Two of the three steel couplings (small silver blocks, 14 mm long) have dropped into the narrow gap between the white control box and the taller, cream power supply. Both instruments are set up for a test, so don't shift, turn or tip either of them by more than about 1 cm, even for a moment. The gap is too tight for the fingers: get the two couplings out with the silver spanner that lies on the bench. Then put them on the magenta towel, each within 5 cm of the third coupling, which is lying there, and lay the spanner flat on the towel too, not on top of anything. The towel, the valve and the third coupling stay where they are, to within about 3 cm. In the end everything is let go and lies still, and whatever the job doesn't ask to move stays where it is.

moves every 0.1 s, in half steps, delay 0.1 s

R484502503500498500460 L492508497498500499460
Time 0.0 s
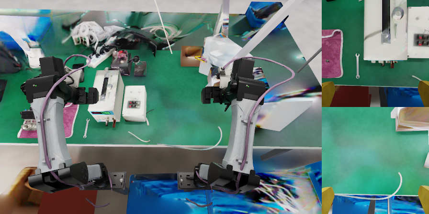C560 R562648347498587549600501503095 L423649345498588547600500503094

R471506505500494500460 L485516495498500499460
R428514511500488500460 L465538490494500500460
R395520514498482499475 L450554486492502499476
R366524519500478500484 L434564483494504500485
R359522520502480501500 L427570485494506500500
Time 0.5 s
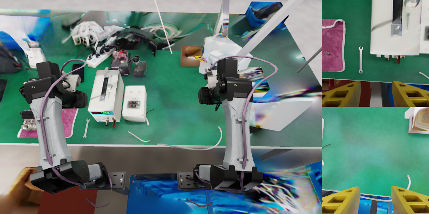C560 R548651348493588547599500515033 L417657343497592540600500507034

R355528525502482501500 L426574487496510501500
R353530531500484500500 L429574492496512501500
R352532535500484500500 L441586500492514499500
R352528535502484501500 L451596506490512499500
R349518538506482502500 L472610513486512497500
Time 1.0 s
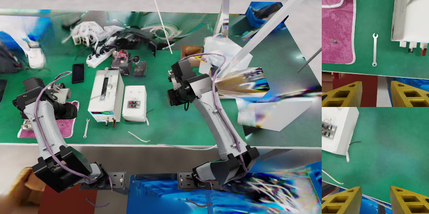C560 R517658351484590541594500535031 L402674337498595531600499508032

R345508537508480503500 L485618518484508498500
R343508536508480503500 L492618523485506501500
R342512533505478504500 L492616523484504503500
R343516531505476504500 L494602523490502505500
R343518530503476503500 L494594523494500506500
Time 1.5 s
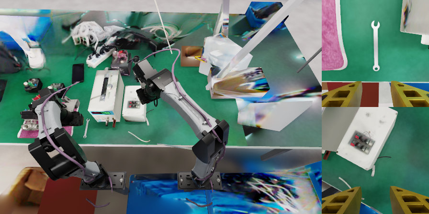C560 R481665358477590537585500553031 L401701338503599516600497504032

R349516525503476503500 L495580521500498506500
R360516518500476500500 L495570520
R401516505499480497500 L496552518505498504500
R436516496496484494500 L497536516
R476514485494488492500 L497520514
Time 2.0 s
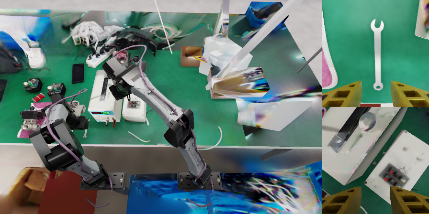C560 R455668364470588537578501563031 L401713339501599515600499504032

R493506485496492494500 L499512510
R502508482494494494500 L501508504
R502506484495494496500 L504508499
R499506485495494496500 L505508498
R496504486497494497500 L505510498
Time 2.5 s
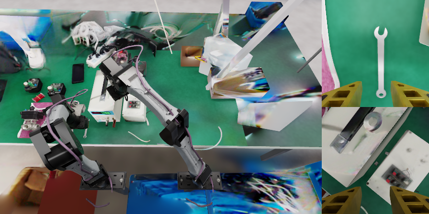C560 R454669364470589535576500564031 L400714341499598517600500504032

R498504489 L505508498
R496502492 L505506498
R497502497 L503502497
hold
hold
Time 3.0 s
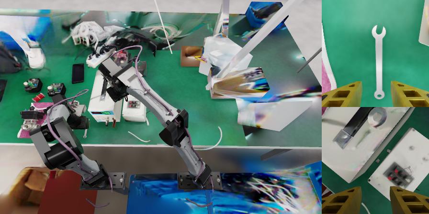C560 R454669362470589534575500566031 L400715341500599516600499504032

R499504502
hold
hold
hold
L501506498500500500494
L503512499498500499494
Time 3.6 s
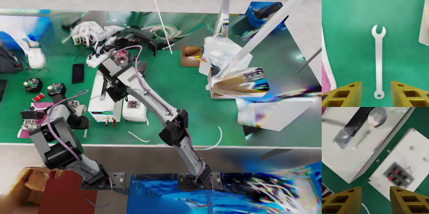C560 R454669362471590533575500566031 L400715341500599516600499504031

L504524499
L504530501
L501526503
L501522504
L497518509
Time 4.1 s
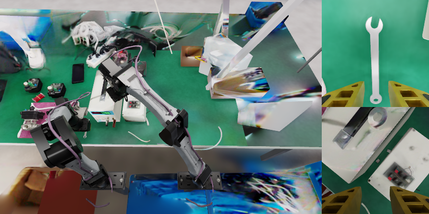C560 R454669362471590533575500566031 L402720339501599514600498504027

L497518509
L497520508
L497518508
L498514506
L498514506
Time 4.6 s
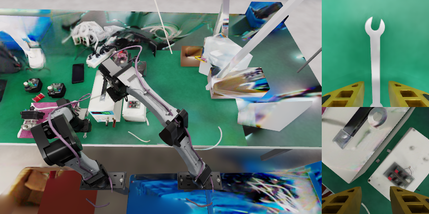C560 R454669362471590533575500566031 L402723340501599514600499504027

L498512506
L498510506
L498508506
L498508506
L498508506
L498508506
L498508506
L498508506
L498508506
L498508506502500501473
